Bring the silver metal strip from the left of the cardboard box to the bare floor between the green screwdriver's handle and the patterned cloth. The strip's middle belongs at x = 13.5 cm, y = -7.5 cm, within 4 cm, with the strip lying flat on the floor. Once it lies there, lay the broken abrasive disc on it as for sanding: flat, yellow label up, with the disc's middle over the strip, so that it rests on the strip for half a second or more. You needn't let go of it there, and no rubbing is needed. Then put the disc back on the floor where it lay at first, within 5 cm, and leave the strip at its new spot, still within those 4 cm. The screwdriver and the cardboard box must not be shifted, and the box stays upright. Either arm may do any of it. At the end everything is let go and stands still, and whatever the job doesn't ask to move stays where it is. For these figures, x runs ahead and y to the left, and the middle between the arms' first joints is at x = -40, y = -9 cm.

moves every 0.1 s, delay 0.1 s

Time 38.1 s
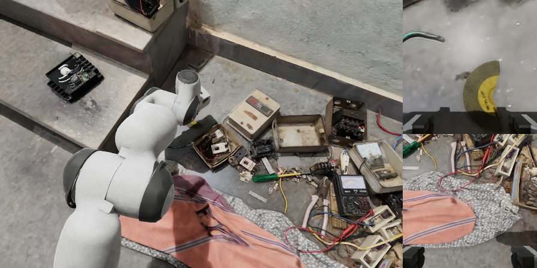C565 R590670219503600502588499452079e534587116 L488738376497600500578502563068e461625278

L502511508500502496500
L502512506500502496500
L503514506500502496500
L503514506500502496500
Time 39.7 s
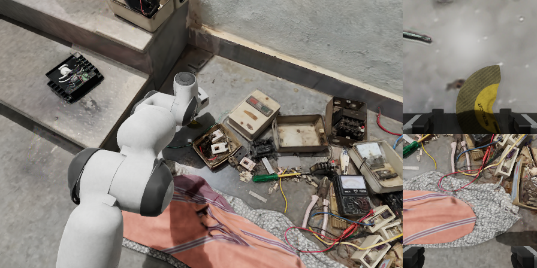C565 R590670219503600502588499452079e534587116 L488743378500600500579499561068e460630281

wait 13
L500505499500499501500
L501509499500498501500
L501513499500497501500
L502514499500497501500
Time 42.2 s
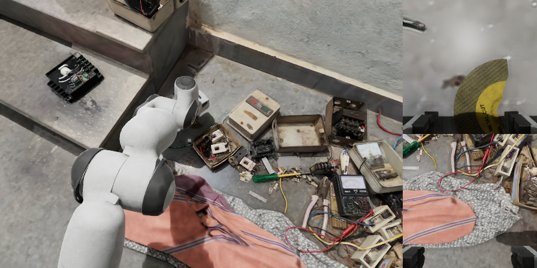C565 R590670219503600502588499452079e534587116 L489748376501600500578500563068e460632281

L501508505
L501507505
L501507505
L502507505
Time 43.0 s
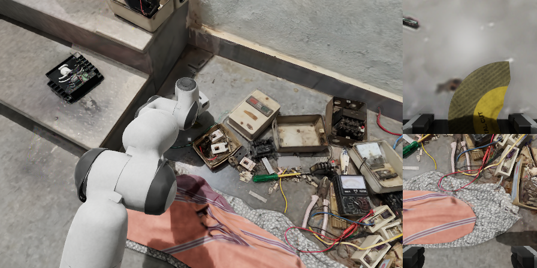C565 R590670219503600502588499452079e534587116 L489750378500600501577499564068e461634282

hold
L499499499500500500495
L499501499500500500495
L500501499500500500491
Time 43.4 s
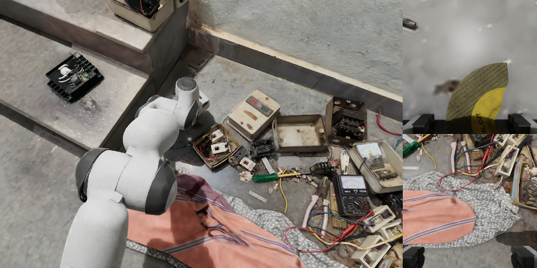C565 R590670219503600502588499452079e534587116 L489750378500600501577499564058e461635282

L500501499500500500491
L500501499500500500491
L500501499500500500491
L500501499499500500495
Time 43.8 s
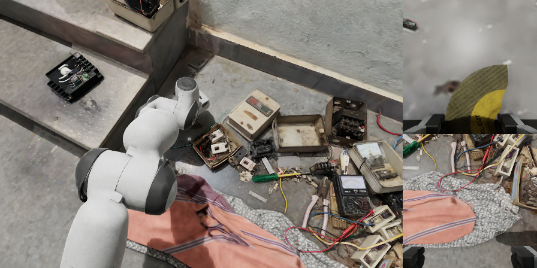C565 R590670219503600502588499452079e534587116 L489750378500600501577499564047e461635282

L500501499499500500491
L500501499499500500491
L500501498499500500495
L500501498499500500495
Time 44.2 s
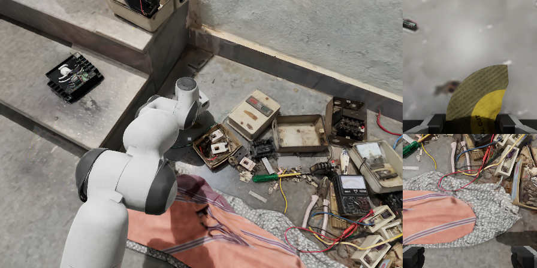C565 R590670219503600502588499452079e534587116 L489750378500600501577499564046e461635282

L500501499499500500495
L500501499499500500506
L500502499
L500503499
L500500500
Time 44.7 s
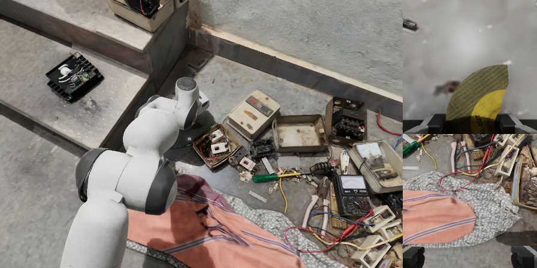C565 R590670219503600502588499452079e534587116 L489750378500600501577499564046e461635282

hold
hold
hold
hold
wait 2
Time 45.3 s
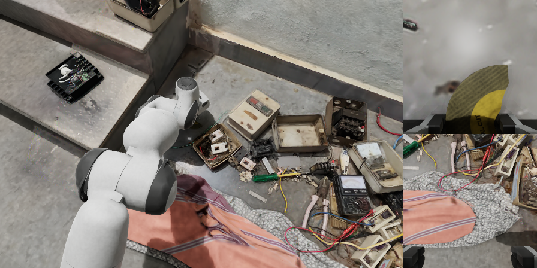C565 R590670219503600502588499452079e534587116 L489750378500600500577500564046e461635282

hold
L500490500
L500480500501500500500
L500458499
L501437498
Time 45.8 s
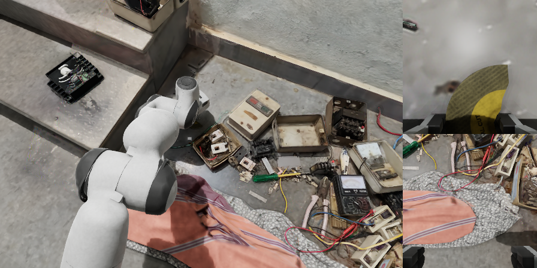C565 R590670219503600502588499452079e534587116 L489749379500600500577500564046e461633281

L510427485501498500500
L518426470501497500500
L525446456500495501500
L527467446499495501500
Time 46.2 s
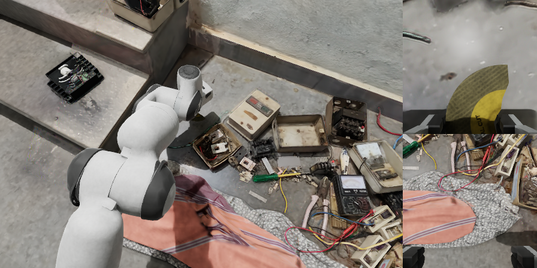C565 R590670219503600502588499452079e534587116 L495731377502600502575498566046e462625277

L525484444499495502500
L522492445500494501500
L520494449502494501500
L519492451503494500500
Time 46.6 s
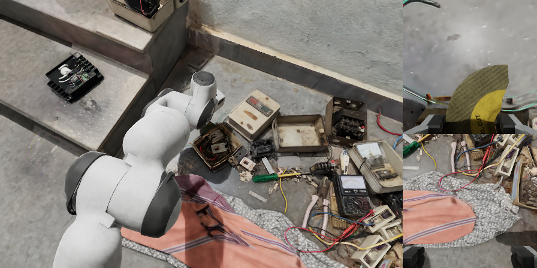C565 R590670219503600502588499452079e534587116 L506730364500600499572501570046e466617271

L520490452503494500500
L521489452503494500500
L521489453503493500500
L521489453503493500500
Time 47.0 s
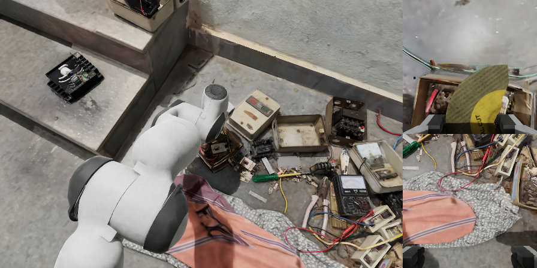C565 R590670219503600502588499452079e534587116 L515731352500600498568501574046e470613266

L521490453503493500500
L521490454503494500500
L521490454503494500500
L521490454503494499500
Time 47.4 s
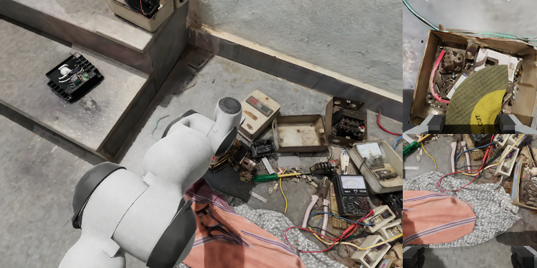C565 R590670219503600502588499452079e534587116 L524731340499600498563502578046e474610261

L521490455504494499500
L521490455504494499500
L520491455503493499500
L520491456503494499500
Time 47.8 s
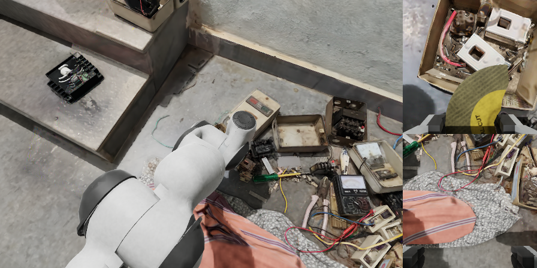C565 R590670219503600502588499452079e534587116 L534731329499600498558502581046e478608255

L520491457503494499500
L521491457503494499500
L521491457503494499500
L521491457503494499500
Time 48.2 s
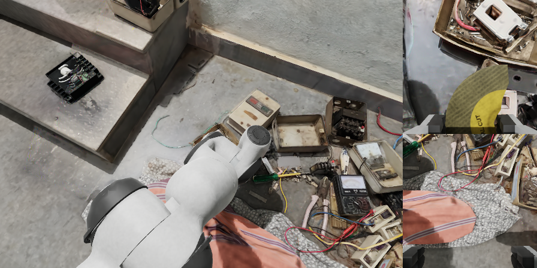C565 R590670219503600502588499452079e534587116 L543732317498600498554502584046e482607250

L521491458504494498500
L521491458504494498500
L520498460503495498500
L519504461503495498500
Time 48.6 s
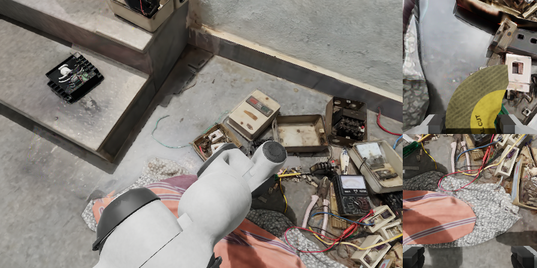C565 R590670219503600502588499452079e534587116 L553732305498600499549502587046e485607246

L517508464503495498500
L510520475503497499500
L504527485503498499500
L499530493503499498500
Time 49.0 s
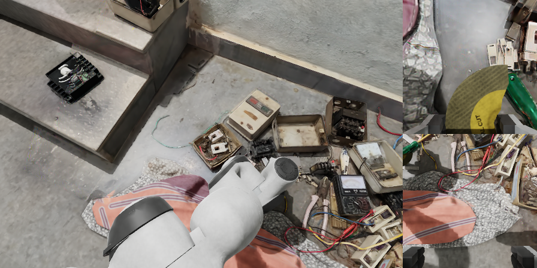C565 R590670219503600502588499452079e534587116 L558737295498600499546502589046e489609243

L497528499503499498500
L498522500502499498500
L500513501
L502508502502500498500
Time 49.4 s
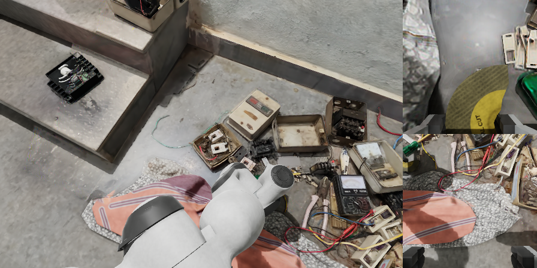C565 R590670219503600502588499452079e534587116 L557745294498600499545502589046e492613244

L503506502503501498500
L503505502503501497500
L502506501503501497500
L502506501502501498500
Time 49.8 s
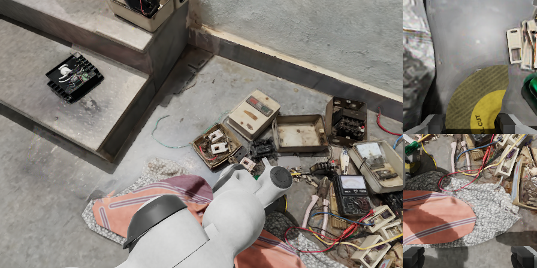C565 R590670219503600502588499452079e534587116 L557748295498600499545502589046e494615245

L502505501502501498500
L503503501502501498500
L503503501502501498500
L503504501502501498500
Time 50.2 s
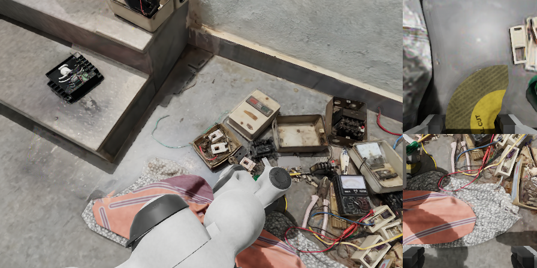C565 R590670219503600502588499452079e534587116 L557749295498600499545501589046e494615245

L503503501502501498500
L503503501502501498500
L503503501502501498500
L503503501502501498500
L503503501502501498500
L502503501502501498500
L502503501502501498500
L502503500502501498500
L502503500
L502503500
L502503500
L502503500
L502503500
L502503500
L502493500
L502483500
L500462503
L496441505
L485438514501502499500
L473442520501504500500
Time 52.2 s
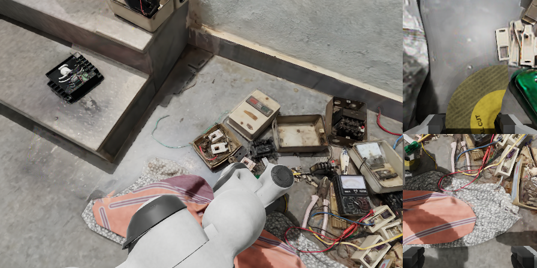C565 R590670219503600502588499452079e534587116 L560741298500600501545499589046e492612244

L464454523500505501500
L457470526499506501500
L454481528499507501500
L454487529499507501500
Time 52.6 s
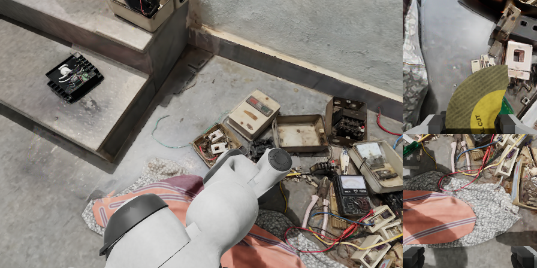C565 R590670219503600502588499452079e534587116 L552732308500600502548498588046e486607245

L455489529499507501500
L457488528499507500500
L459488528499507500500
L460487529499508500500
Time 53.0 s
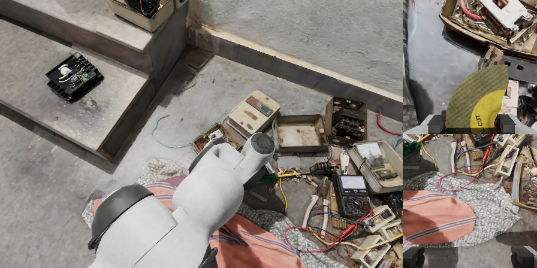C565 R590670219503600502588499452079e534587116 L541732319500600502552499585046e482607250

L461487530499508500500
L463486531499508500500
L464486532499507500500
L465487533499507500500
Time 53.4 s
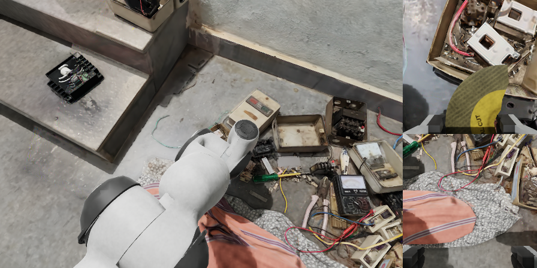C565 R590670219503600502588499452079e534587116 L530731331500600502557499582046e477607254

L466489534499507500500
L466491534499508500500
L467493536499508500500
L467494536499508500500
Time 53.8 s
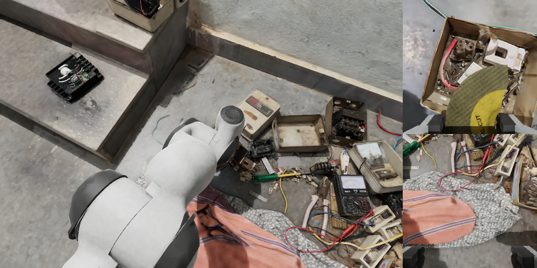C565 R590670219503600502588499452079e534587116 L521729340500600502561498579046e474607258

L467495537499507500500
L468495537499507500500
L468495537499507500500
L468494538499507500500
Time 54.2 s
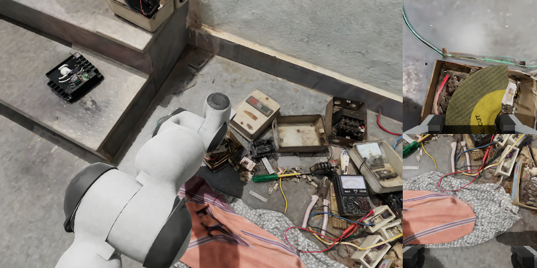C565 R590670219503600502588499452079e534587116 L511728351500600502565499576046e470610263

L468494538499507500500
L468494538499507500500
L468495539499507500500
L468496539499507500500
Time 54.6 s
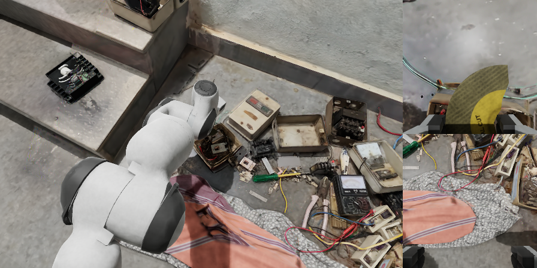C565 R590670219503600502588499452079e534587116 L502728362500600502569499572046e467613268

L469496539499506499500
L471507537499505499500
L474517534499504499500
L478523530499504500500
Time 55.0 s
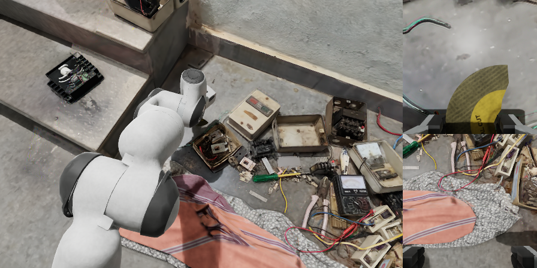C565 R590670219503600502588499452079e534587116 L492729373500600502572499570046e464619273

L486530521499503500500
L493531513
L498528508
L500522506
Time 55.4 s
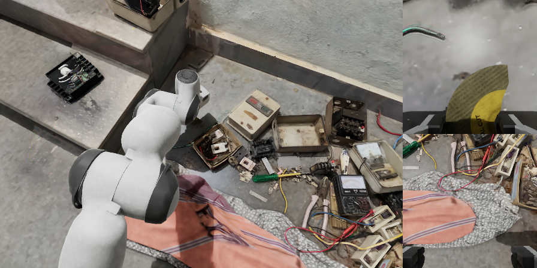C565 R590670219503600502588499452079e534587116 L489740376499600500573501569046e463627278

L500516507501502498500
L500510507502502498500
L500507507502502498500
L499504506502502498500
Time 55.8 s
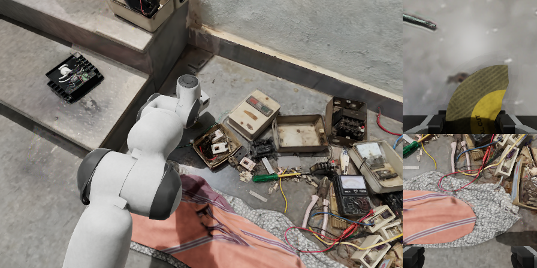C565 R590670219503600502588499452079e534587116 L489747376498600499573502568046e464632280

L499503506502502498500
L499502506502501498500
L499501506502501498500
L499500505502501498500
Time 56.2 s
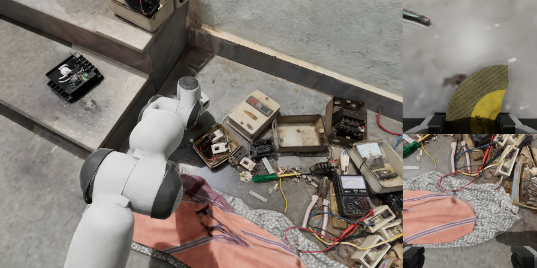C565 R590670219503600502588499452079e534587116 L489749377498600499573502568046e464634281

L499499505502501498500
L499498505502501498500
L499498505502501498500
L499498505502501498500
L499498505502501498500
L499498505502501498500
L499498505502501498500
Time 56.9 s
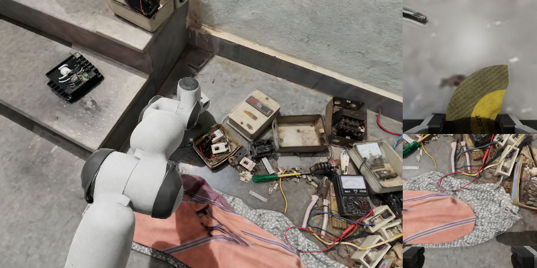C565 R590670219503600502588499452079e534587116 L489750377499600500573501568046e464635281

L498497504502501498500
L498497502
L499497501
L500497499
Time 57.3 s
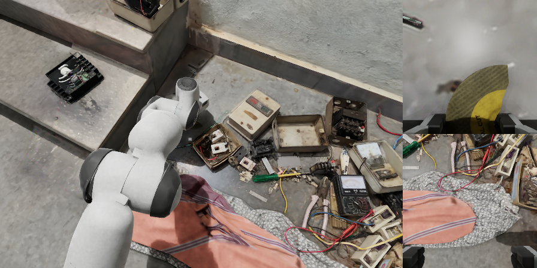C565 R590670219503600502588499452079e534587116 L489750378500600501573499568046e464635281

L501497498
L501497498
L500498498
L500497498
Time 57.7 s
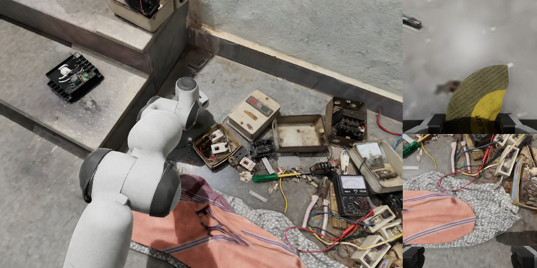C565 R590670219503600502588499452079e534587116 L489749379500600502574499568046e463635281

L499497498
L499498498
L499498498
L499498498
L499499498
L499499497
L499500497
L499500497
L499500498
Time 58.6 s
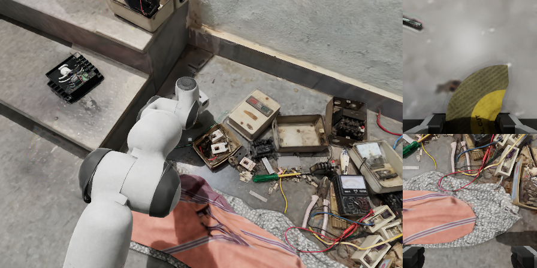C565 R590670219503600502588499452079e534587116 L489749378500600501574499568046e463634281

hold
hold
L500500500500500500524
L500500500500500500524
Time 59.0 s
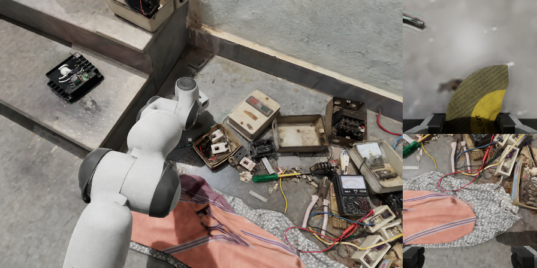C565 R590670219503600502588499452079e534587116 L489749378500600501574499568052e463634281

L500500500500500500517
hold
hold
hold
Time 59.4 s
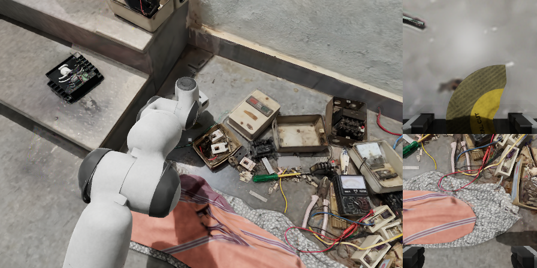C565 R590670219503600502588499452079e534587116 L489749378500600501574499568069e463633281

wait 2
L500490500
L500480500
L500459500
L500441499
L499437497
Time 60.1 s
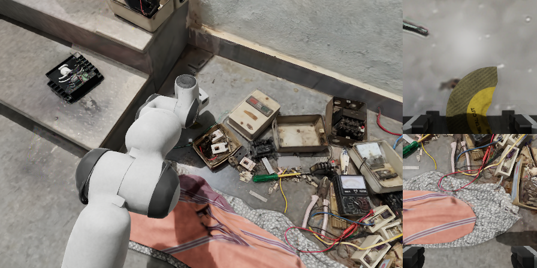C565 R590670219503600502588499452079e534587116 L489742379501600503573497568069e463629279

L498440495
L497461493
L497481493
L497497494
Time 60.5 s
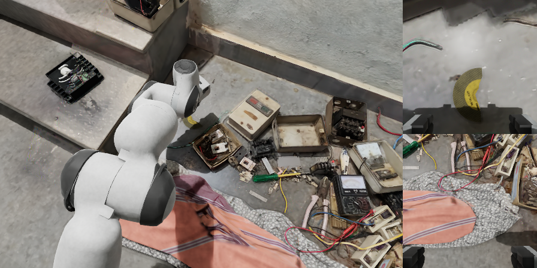C565 R590670219503600502588499452079e534587116 L490725379502600503573497568069e462621276

L497504495
L497505497
L498503499
hold
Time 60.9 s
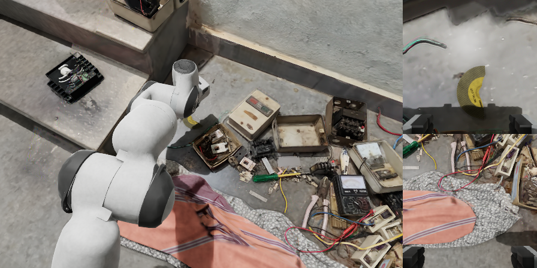C565 R590670219503600502588499452079e534587116 L489726378501600502573498568069e461620275

hold
hold
L500500502
L500500502
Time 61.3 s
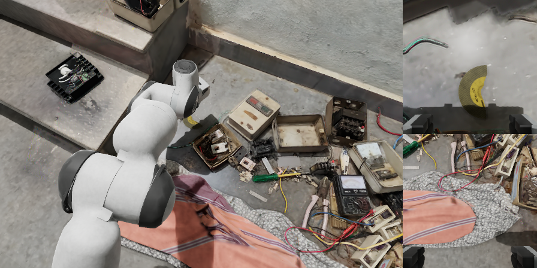C565 R590670219503600502588499452079e534587116 L489726377501600501573499568069e462620275

L500500503
L500500503
L500500503
L500500502
L500501502
L500502502
L500502501
L500502501
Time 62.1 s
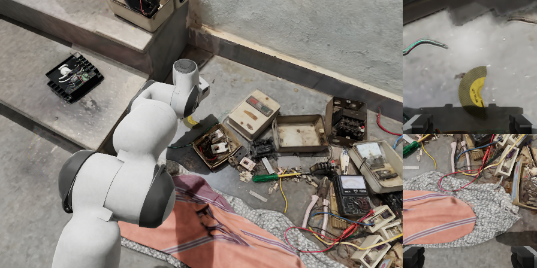C565 R590670219503600502588499452079e534587116 L489726378500600501574499567069e462620275

hold
hold
hold
hold
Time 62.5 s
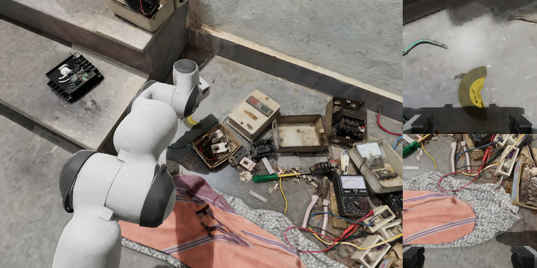C565 R590670219503600502588499452079e534587116 L489727378500600501574499567069e462621275

hold
hold
hold
hold
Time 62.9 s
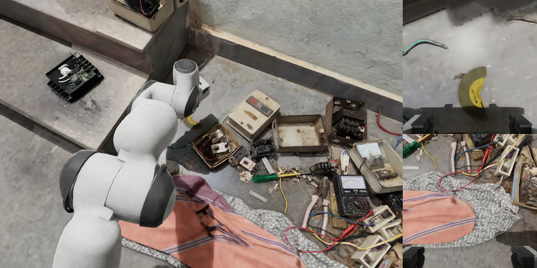C565 R590670219503600502588499452079e534587116 L489727378500600501574499567069e462621275

hold
hold
hold
hold
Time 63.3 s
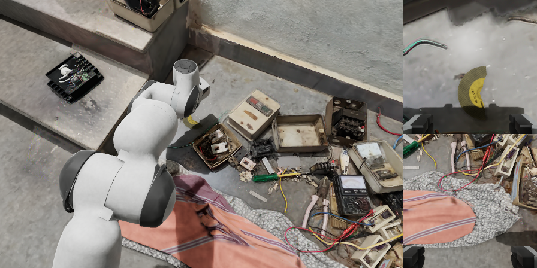C565 R590670219503600502588499452079e534587116 L489727378500600501574499568069e462621275

hold
hold
hold
hold
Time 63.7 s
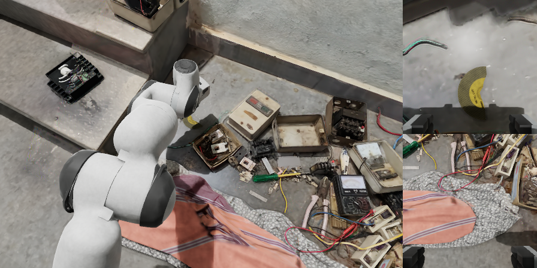C565 R590670219503600502588499452079e534587116 L489727378500600501574499568069e462621275

done
